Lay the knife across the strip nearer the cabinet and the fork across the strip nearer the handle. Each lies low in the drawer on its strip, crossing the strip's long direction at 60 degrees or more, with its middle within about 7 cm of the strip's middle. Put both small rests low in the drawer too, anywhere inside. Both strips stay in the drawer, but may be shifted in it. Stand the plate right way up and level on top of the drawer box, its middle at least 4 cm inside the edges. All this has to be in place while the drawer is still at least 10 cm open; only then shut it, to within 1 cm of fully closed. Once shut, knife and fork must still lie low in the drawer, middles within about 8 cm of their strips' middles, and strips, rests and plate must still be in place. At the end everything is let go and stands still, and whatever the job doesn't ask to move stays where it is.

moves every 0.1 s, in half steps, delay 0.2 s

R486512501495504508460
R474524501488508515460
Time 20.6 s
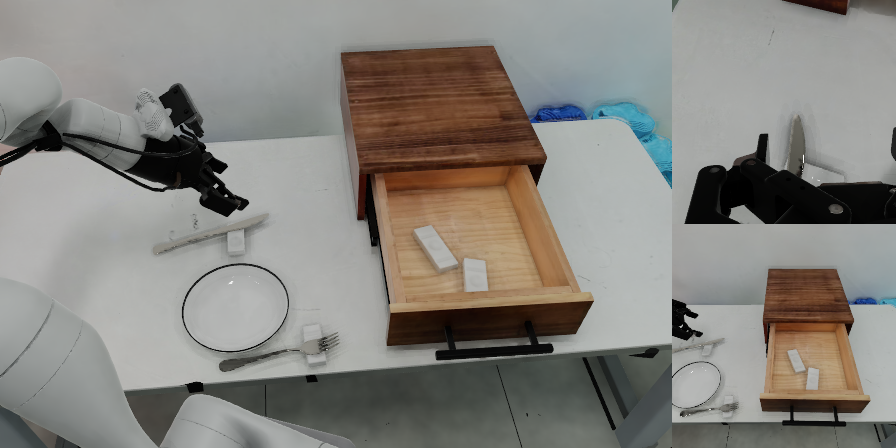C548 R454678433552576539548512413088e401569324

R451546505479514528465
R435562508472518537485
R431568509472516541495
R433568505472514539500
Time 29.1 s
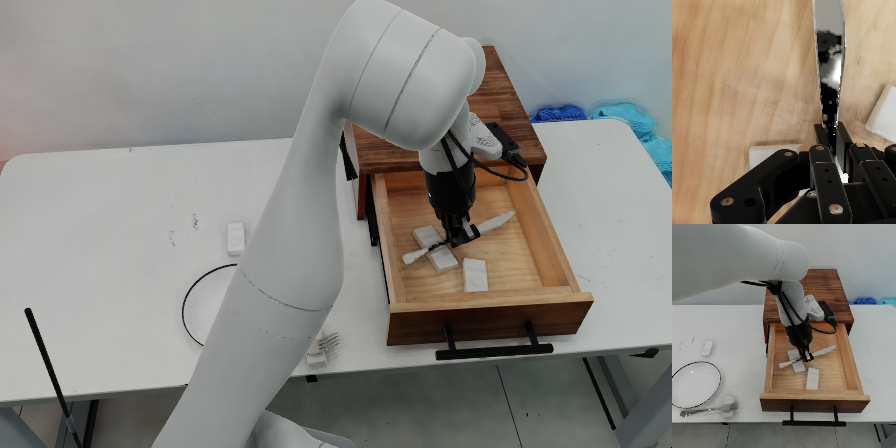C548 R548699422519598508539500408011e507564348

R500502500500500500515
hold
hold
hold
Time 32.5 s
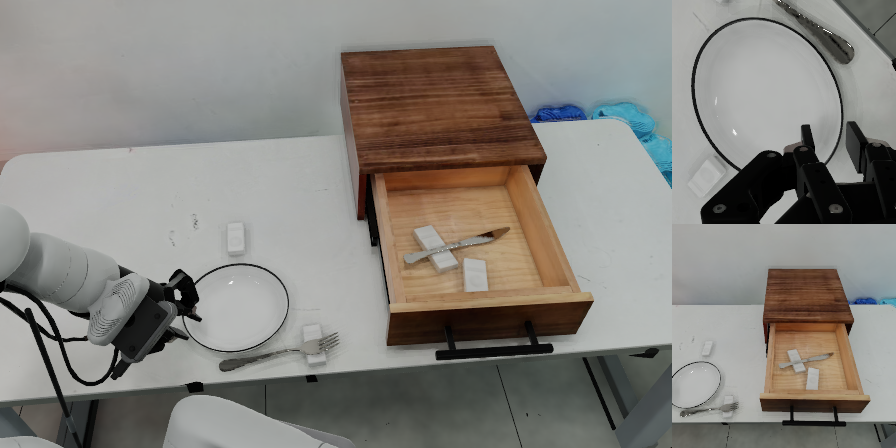C548 R437694372533588534440547435030e393589265

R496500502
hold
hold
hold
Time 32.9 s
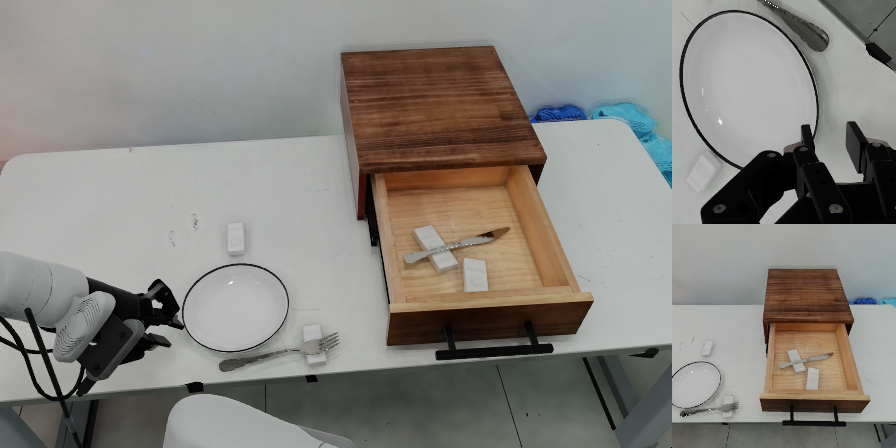C548 R434694371535587536440550438030e388598260

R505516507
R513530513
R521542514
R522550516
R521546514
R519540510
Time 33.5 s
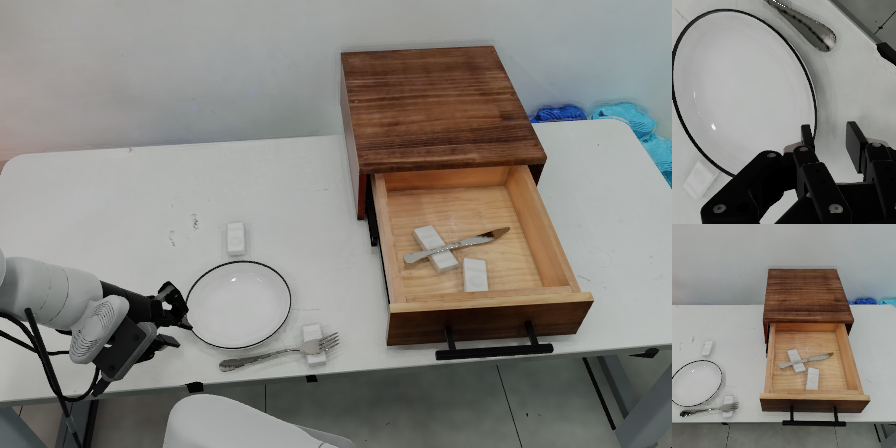C548 R437701375534586537440550438030e386597266

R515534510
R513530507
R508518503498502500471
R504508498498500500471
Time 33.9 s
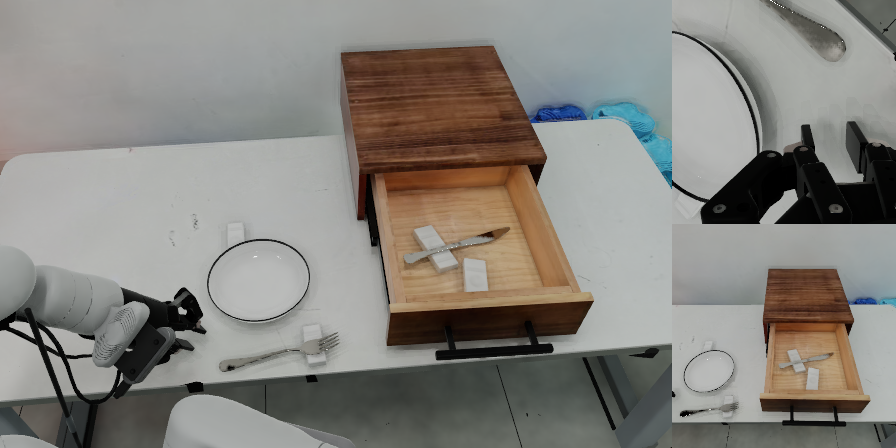C548 R440708378535586536440550438030e383596272

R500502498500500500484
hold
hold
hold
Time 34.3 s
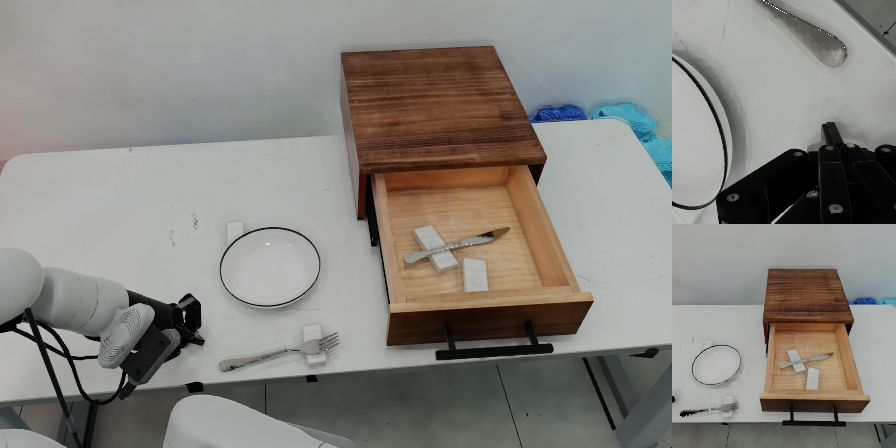C548 R441709378535587536439550438000e382595275

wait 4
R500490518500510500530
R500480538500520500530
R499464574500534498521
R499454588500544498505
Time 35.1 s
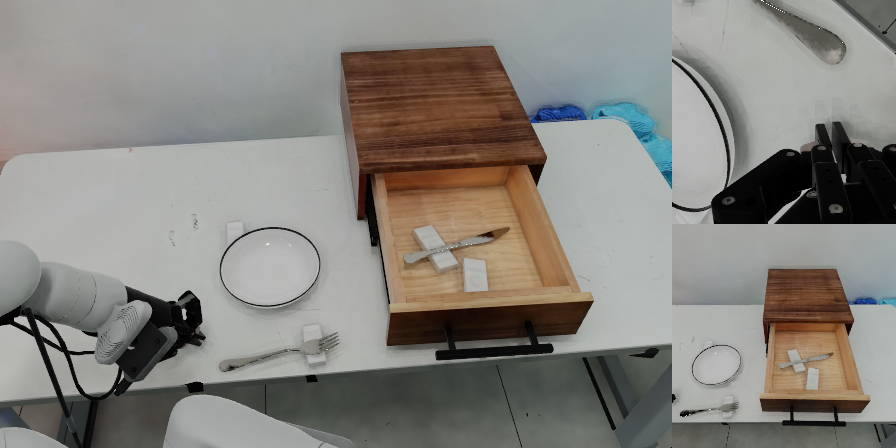C548 R440708380536587534436550441017e380597278

R503468567500530498500
R506470565498530498500e469528605
R503462575498540500500
R502474560500526498500
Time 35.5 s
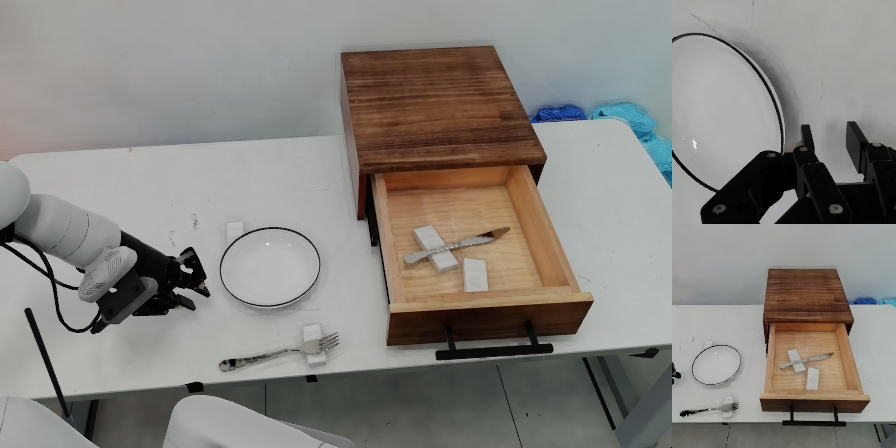C548 R440699395544587522422549462030e370604300

R504488537498516498500
R503486532498518500500
R504492524498510500500
R501502506
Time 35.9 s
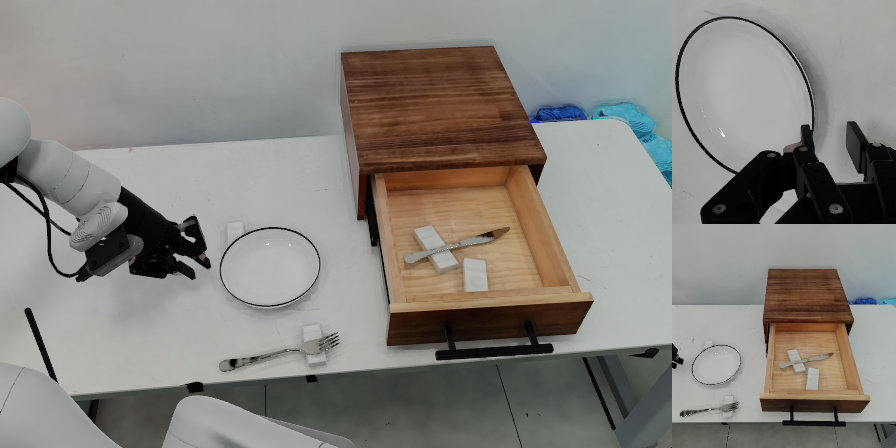C548 R440694405548587514417550476030e368608315

hold
hold
hold
R510516503
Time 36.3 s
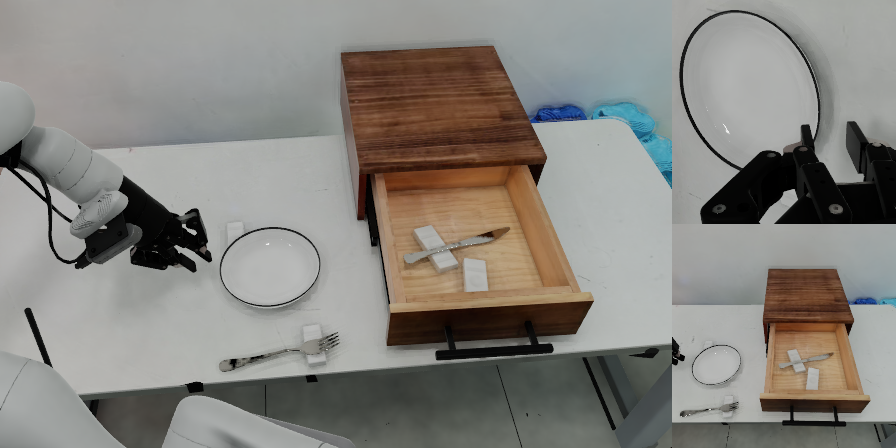C548 R440694406548587513416549476030e368609320

R518530506
R524544502
R528550505
R526548503
R524542502
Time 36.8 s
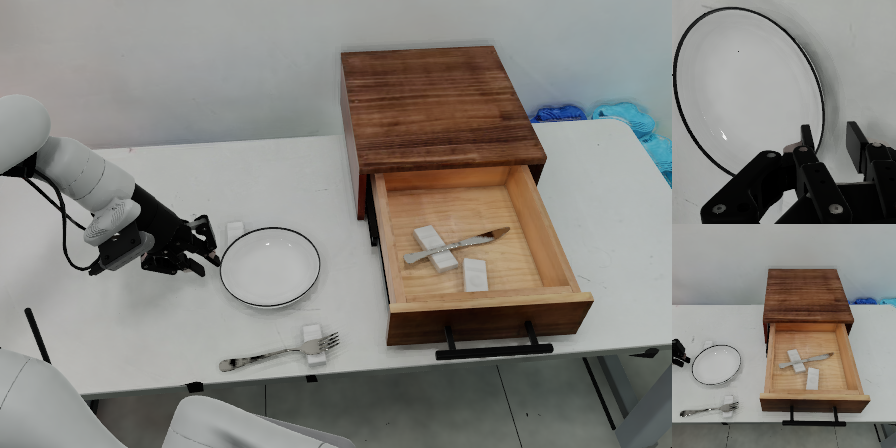C548 R444702408548587514416550476030e367611322

R520534502
R518530500
R510516499500502498470
R504506498500502498470
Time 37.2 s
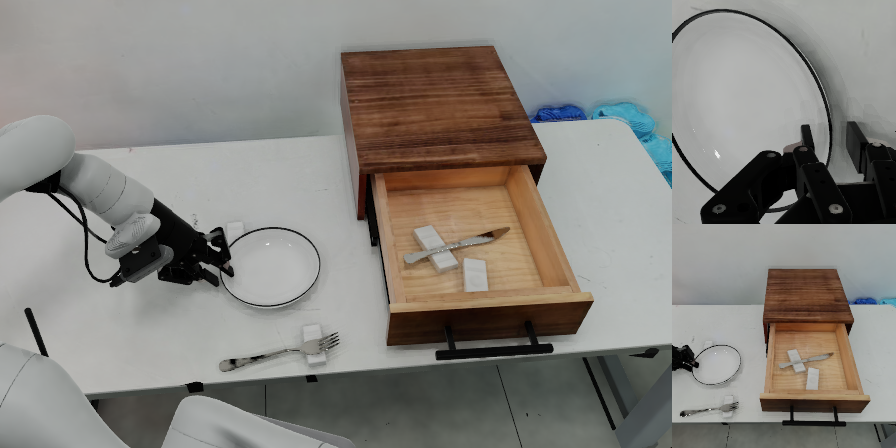C548 R448709408548587514416550476030e367613326

R500500502500500500484
hold
hold
hold
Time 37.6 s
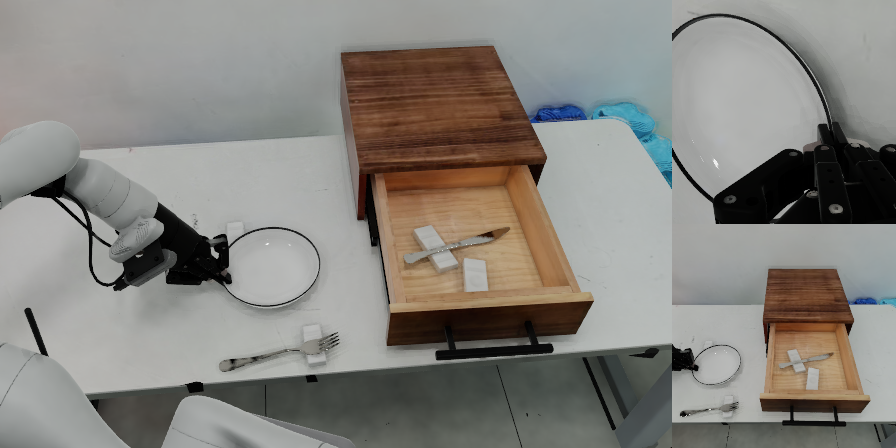C548 R448710408548587513416550477005e366614326

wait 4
R500482500
R500464500
R504436504
R507420509
